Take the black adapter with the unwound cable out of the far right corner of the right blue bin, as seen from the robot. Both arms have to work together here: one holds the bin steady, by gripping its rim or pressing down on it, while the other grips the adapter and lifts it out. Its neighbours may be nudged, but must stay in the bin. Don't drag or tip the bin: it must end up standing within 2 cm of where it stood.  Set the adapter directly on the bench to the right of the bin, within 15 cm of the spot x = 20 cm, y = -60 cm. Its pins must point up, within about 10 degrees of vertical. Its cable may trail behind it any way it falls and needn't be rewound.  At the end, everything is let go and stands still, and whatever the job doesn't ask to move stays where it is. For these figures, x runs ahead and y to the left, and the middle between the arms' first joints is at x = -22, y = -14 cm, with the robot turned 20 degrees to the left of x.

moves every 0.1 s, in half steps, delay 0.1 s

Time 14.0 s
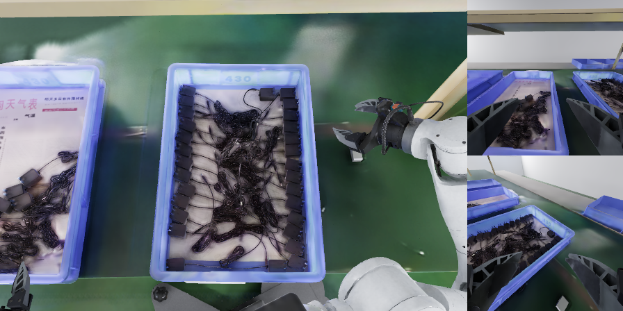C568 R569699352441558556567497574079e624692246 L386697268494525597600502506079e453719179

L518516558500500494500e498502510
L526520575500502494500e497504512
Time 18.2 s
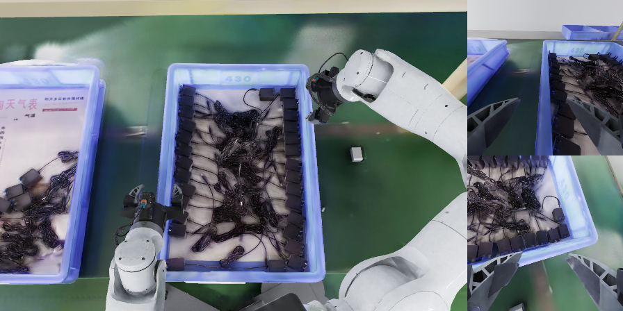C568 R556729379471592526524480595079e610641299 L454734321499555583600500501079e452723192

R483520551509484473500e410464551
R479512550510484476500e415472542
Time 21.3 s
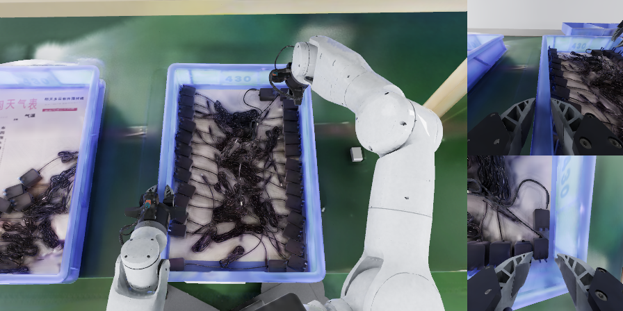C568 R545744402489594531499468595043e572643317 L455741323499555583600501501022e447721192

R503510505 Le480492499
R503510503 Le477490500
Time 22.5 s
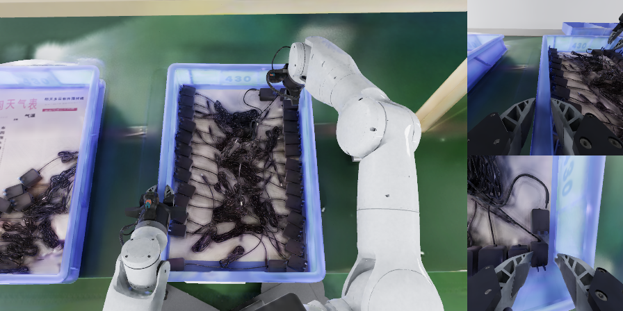C568 R544748404489595530499470595043e566648319 L455741323499556583600501501022e442719192

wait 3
R500508500
R498512501
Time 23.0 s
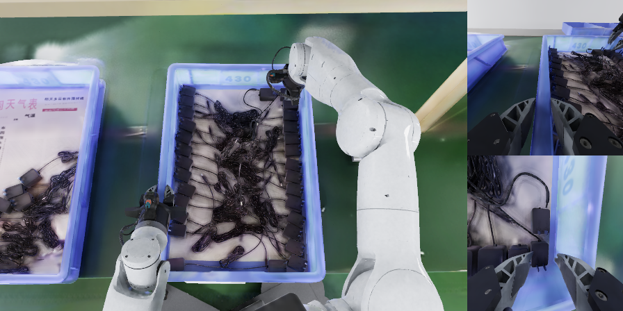C568 R544749404490595530499470595043e566648319 L455741323499556583600501501022e442719192

R498510500
R498510500
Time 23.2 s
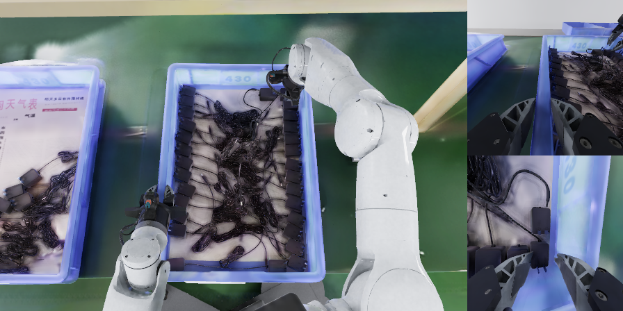C568 R544750404490595530499470595043e565649319 L455741323499556583600501501022e442719192

R500510500
R500512500
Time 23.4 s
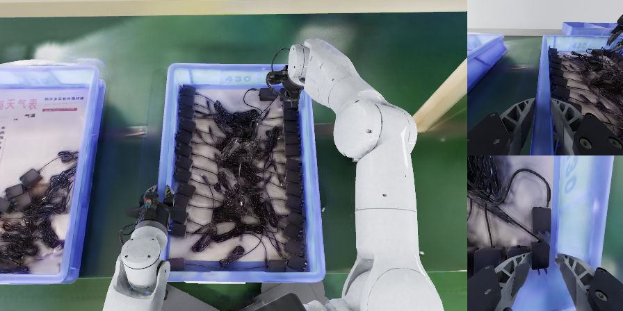C568 R544751404490595530499470595043e565650319 L455741323499556583600501501022e442719192

R500512502
R499510504
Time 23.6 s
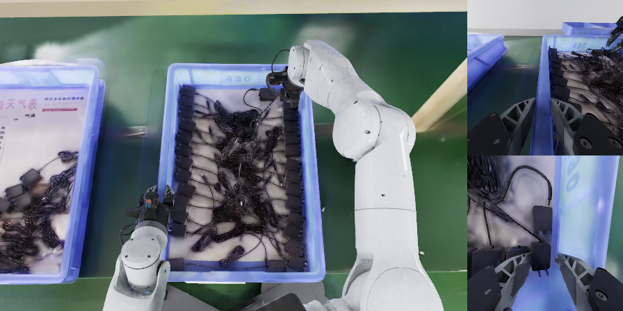C568 R544752404490595530499470595043e565651319 L455741323499556583600501501022e442719192

R499510504
R499510504e484512500
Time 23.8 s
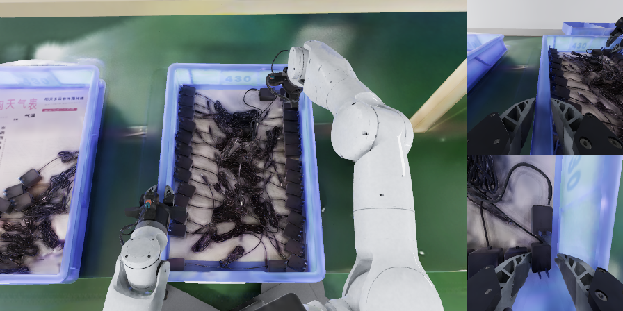C568 R544753405490595530499470595043e564652319 L455741323499556583600501501022e442719192

R500510502e484510500
R505510503
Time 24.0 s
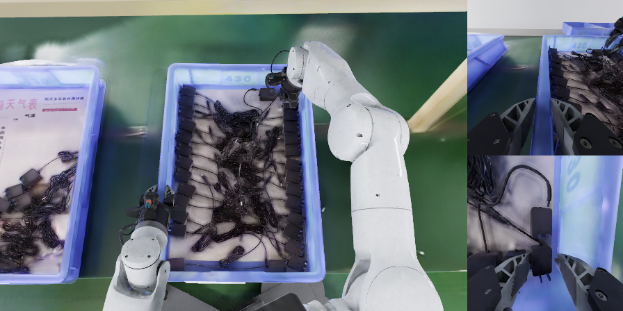C568 R543754405489595530499470595043e563653319 L455741323499556583600501501022e442719192

R503510503
R501510502
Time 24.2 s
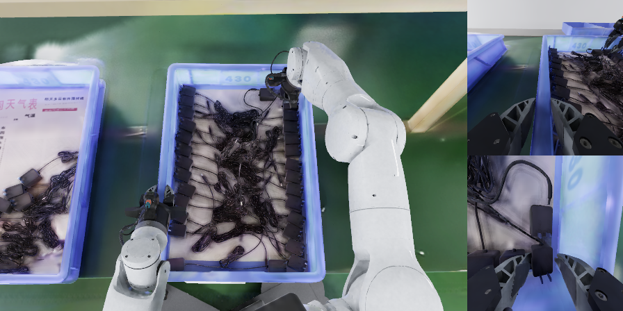C568 R544755405489595530499470595043e562654319 L455741323499556583600501501022e442719192

R501510504
R501510504
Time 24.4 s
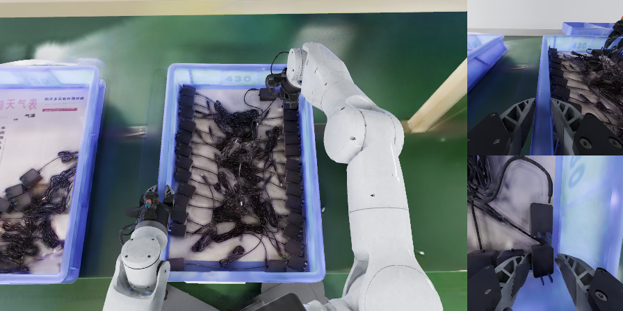C568 R544756406489595530499470595043e561655319 L455741323499556583600501501022e442719192

R503508503
R506504501499500498475
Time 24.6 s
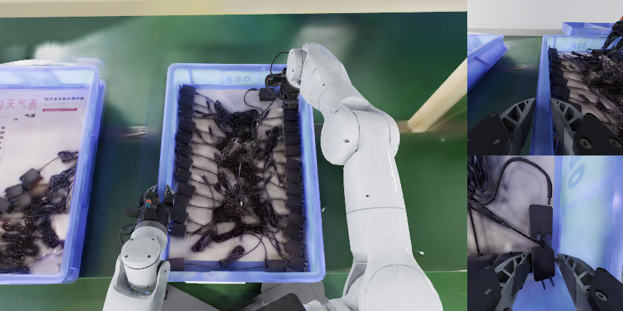C568 R543756406489595530499470595043e560656319 L455741323499556583600501501022e442719192

R504502501499500498475
R503502503499498498482
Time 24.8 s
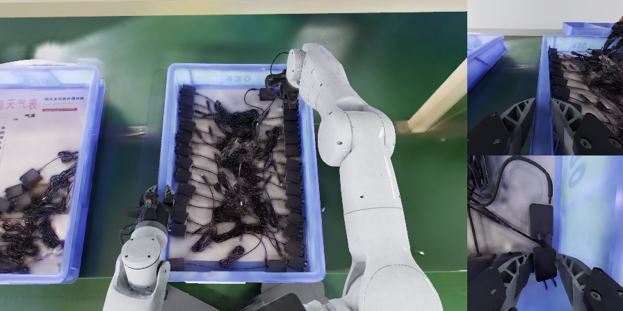C568 R543757406489595530499470595037e558656319 L455741323499556583600501501022e442719192

R503502503500498498482
R504502501500500498482
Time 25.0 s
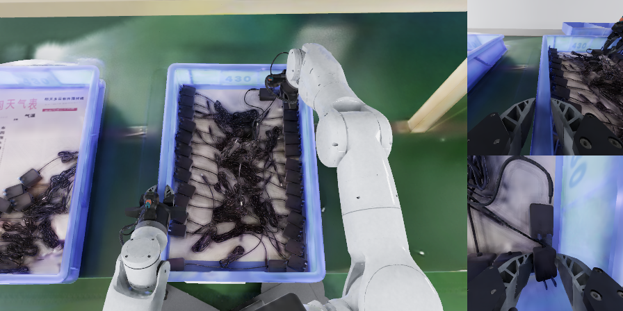C568 R543757406489595530499470595037e557656319 L455741323499556583600501501022e442719192

R504500501
R503500503
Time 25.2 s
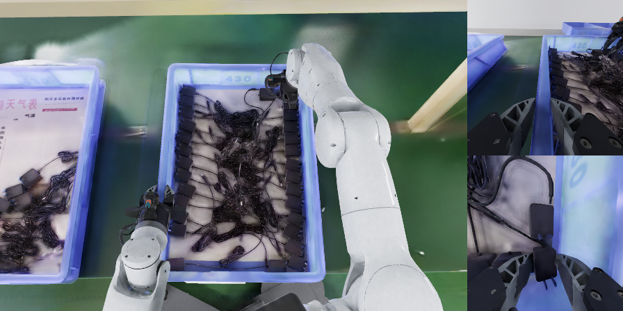C568 R543757406489595530499470595037e557656319 L455741323499556583600501501022e442719192

R503500503
R504502501e510500501
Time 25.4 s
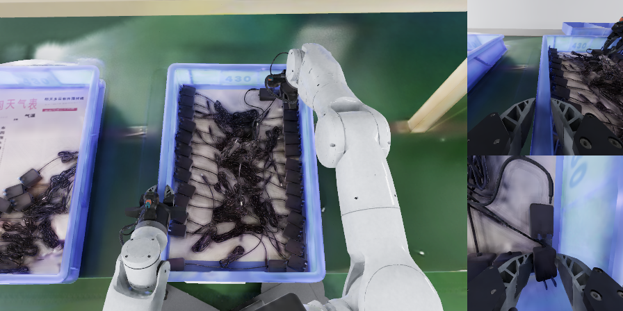C568 R543757406489595530499470595037e557656319 L455741323499556583600501501022e442719192

R504502501e510500501
hold
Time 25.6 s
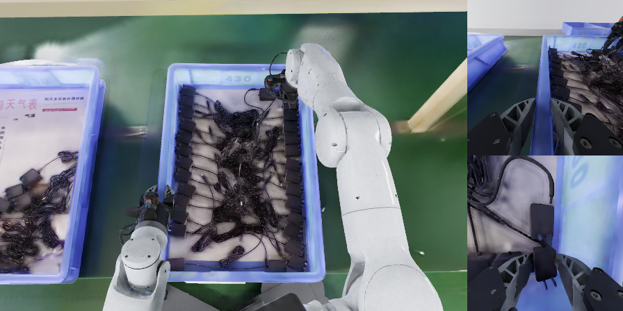C568 R543757406490595530498470595037e557656319 L455741323499556583600501501022e442719192

hold
hold
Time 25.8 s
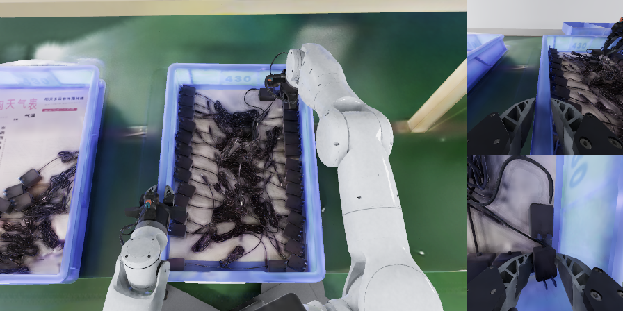C568 R543757406489595530498470595037e558656319 L455741323499556583600501501022e442719192

R502482499
R502462499
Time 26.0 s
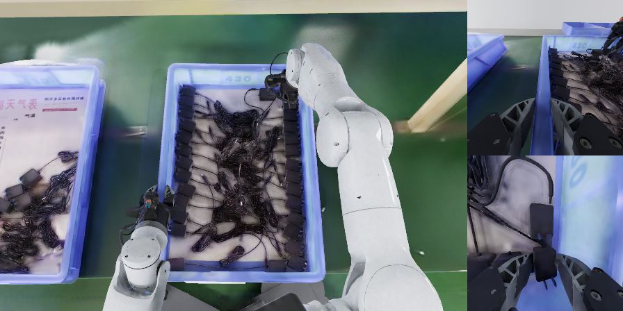C568 R543757406489595530498470595037e558655319 L455741323499556583600501501022e442719192

R504430493
R505410487
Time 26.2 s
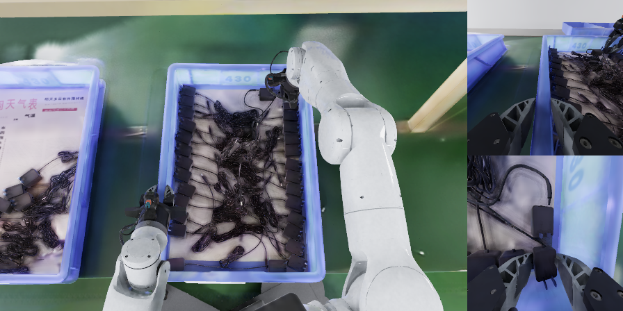C568 R544753405490595529498471596037e558650319 L455741323499556583600501501022e442719192

R510402461
R515402440
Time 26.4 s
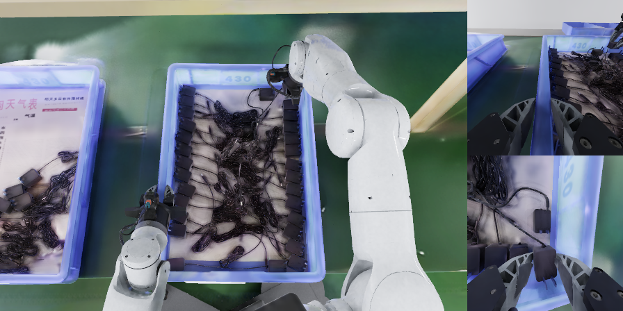C568 R544744402490595529498470596037e560640317 L455741323499556583600501501022e442719192

R520408421
R520414414
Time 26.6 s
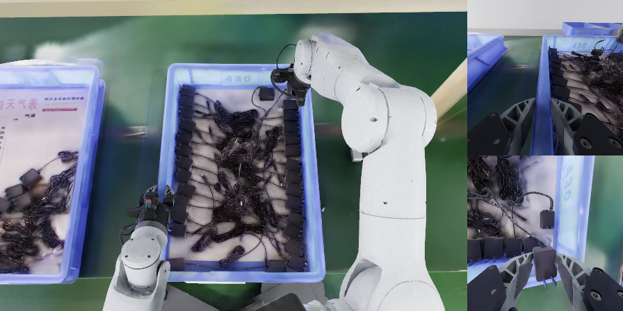C568 R546736395490595529498470595037e564627314 L455741323499556583600501501022e442719192

R525420411
R529422412
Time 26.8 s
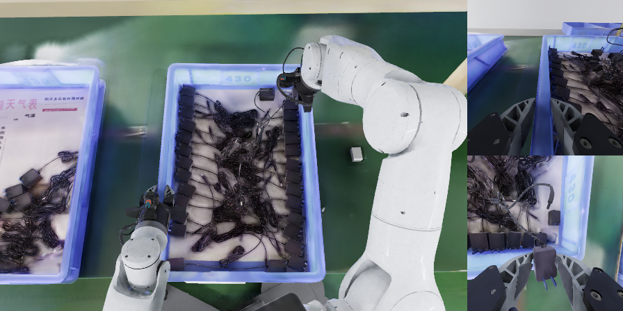C568 R549728386490595529499470596037e568616308 L455741323499556583600501501022e442719192

R540424417
R547424421
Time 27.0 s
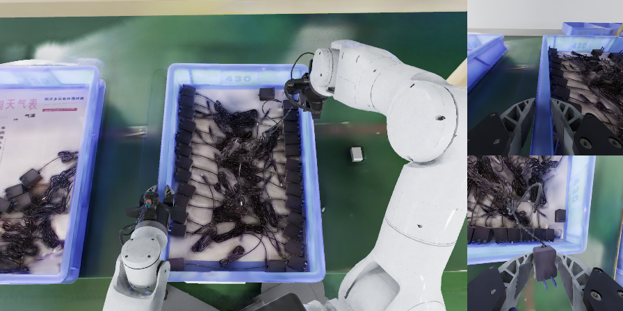C568 R553721377490595529499471596037e573607300 L455741323499556583600501501022e442719192

R559426431
R566428436e562452411
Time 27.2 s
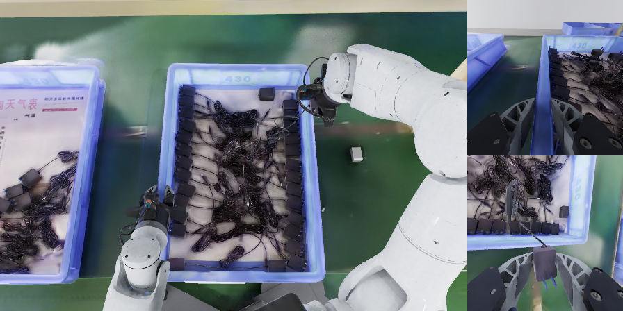C568 R559714369490595529499471596037e578601292 L455741323499556583600501501022e442719192

R576430447e560464412
R578430454
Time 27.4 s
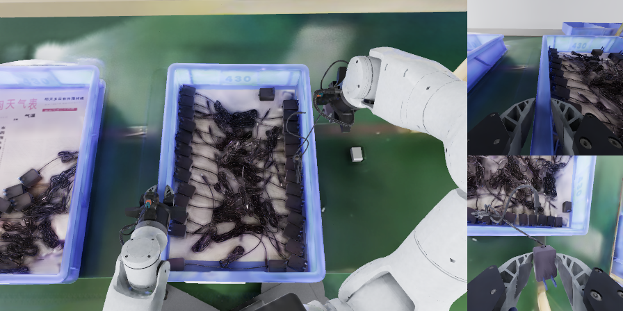C568 R566707362490595529498471596037e584596284 L455741323499556583600501501022e442719192

R577436464
R573442471
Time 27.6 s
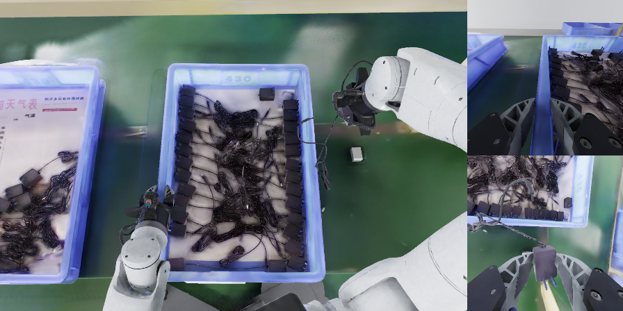C568 R575701358490595529499471596037e588593276 L455741323499556583600501501022e442719192

R540464488
R511486499
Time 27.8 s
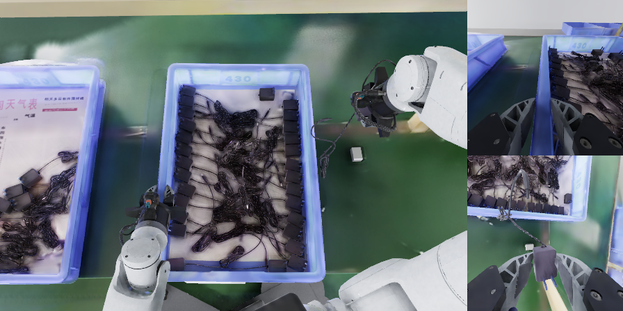C568 R581696355490595529499471596037e590592270 L455741323499556583600501501022e442719192

R498496501
hold
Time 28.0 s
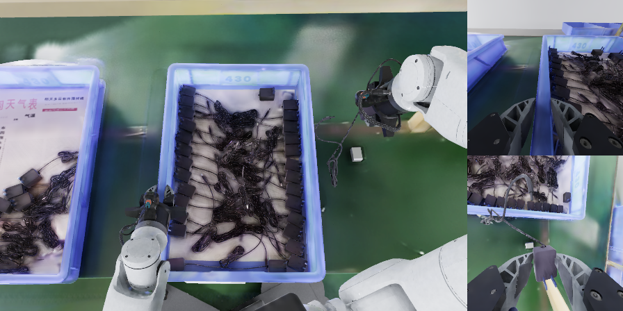C568 R582696355490595530500470595037e591592269 L455741323499556583600501501022e442719192

hold
hold
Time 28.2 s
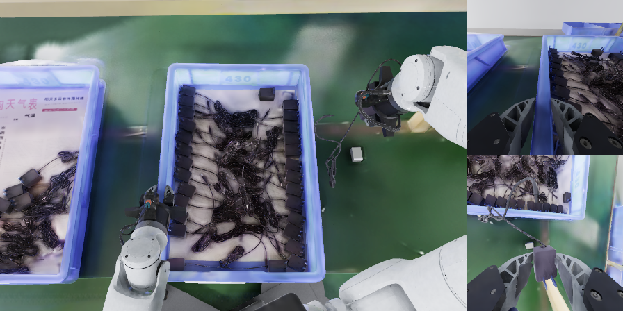C568 R582696355490595530499470595037e591592269 L455741323499556583600501501022e442719192

hold
hold
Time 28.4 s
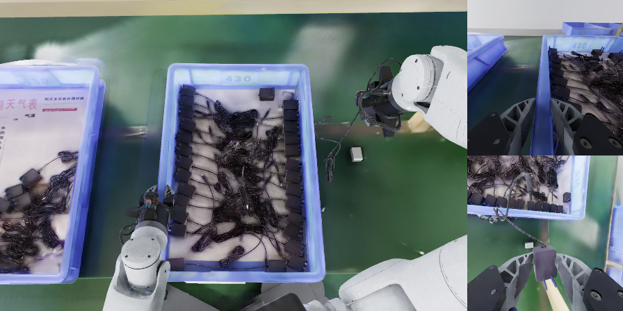C568 R582695355490595530499470595037e591592269 L455741323499556583600501501022e442719192

R514514503e509506506
R553554511504502499490e529522524
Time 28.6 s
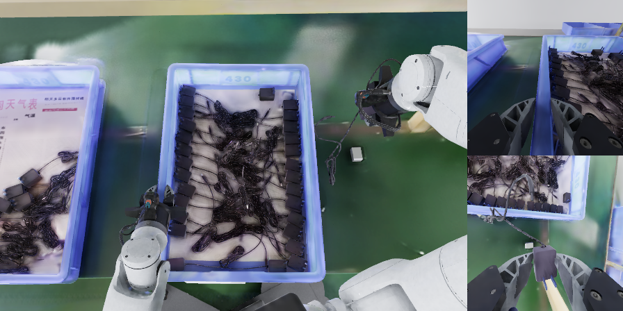C568 R582695355490595530498470595037e591592270 L455741323499556583600501501022e442719192

R603610510504506499490e553546544
R636662483500508500490e569570559
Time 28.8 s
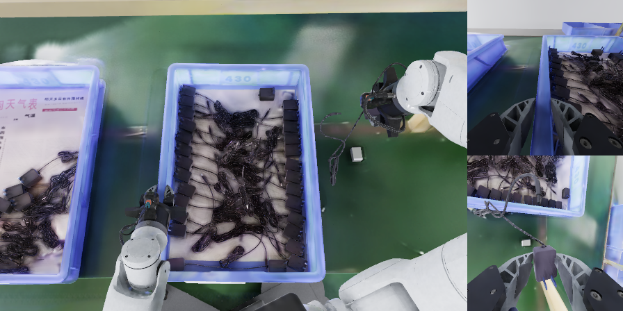C568 R589702357490594533498467594037e595595272 L455741323499556583600501501022e442719192

R648696447496506499490e576590559
R637708407492504500490e576600550
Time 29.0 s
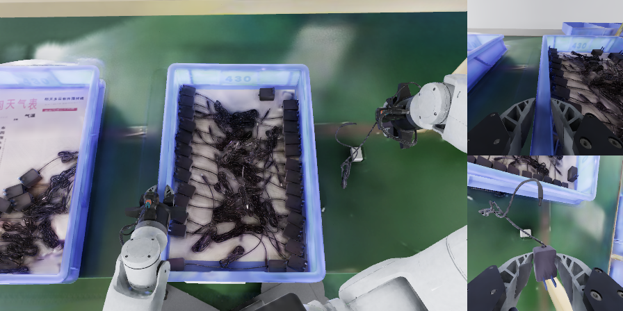C568 R603718356491593535499465594037e602603278 L455741323499556583600501501022e442719192

R609694379487502503490e567598538
R577656375487500503490e550584523
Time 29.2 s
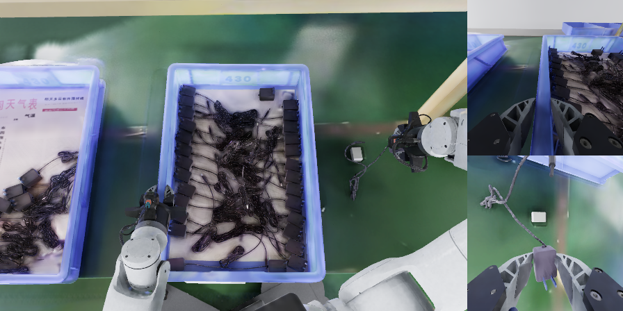C568 R616739347491594533499467594037e609612282 L455741323499556583600501501022e442719192

R544598410491500502490e530554512
R519540457495502503490e511524505
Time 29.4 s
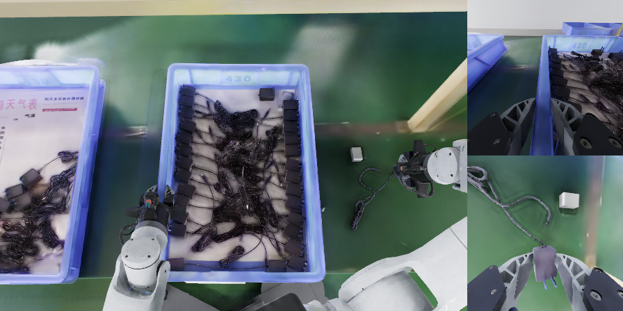C568 R622753335490595529499471596037e613619284 L455741323499556583600501501022e442719192

R506508491
R504502499
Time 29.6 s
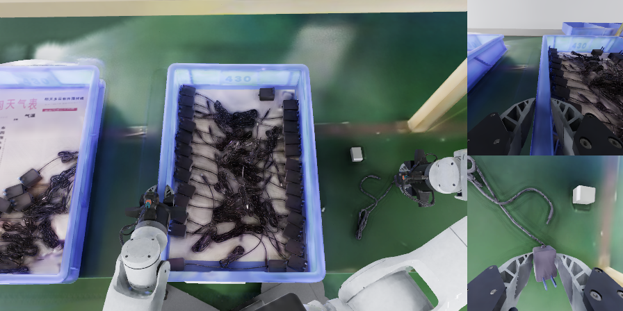C568 R624755332489595528500472596037e614622285 L455741323499556583600501501022e442719192

hold
hold
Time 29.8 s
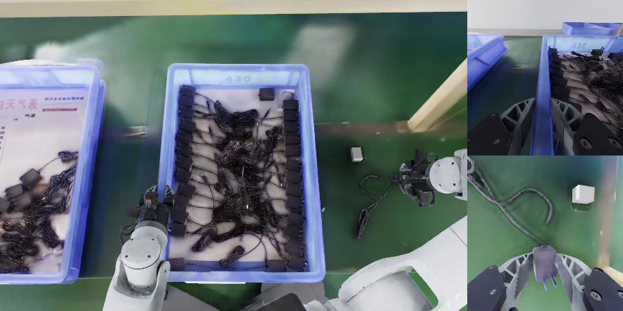C568 R624755333489595528500472596037e614622285 L455741323499556583600501501022e442719192

R502506499
R500510498
R500508498
